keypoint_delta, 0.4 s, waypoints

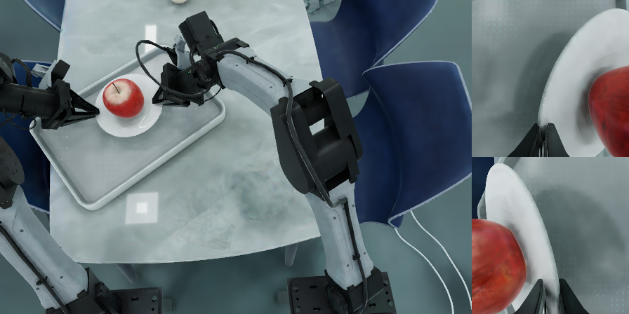R -152 640 413, -76 65 -2, 64 75 16, 11. L -301 650 384, 68 69 24, 69 -72 11, 6. Camera 719, 3 92 39, 100 -3 0

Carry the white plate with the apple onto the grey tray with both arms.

R498533497516520501504503495 L499536501497508485505499486
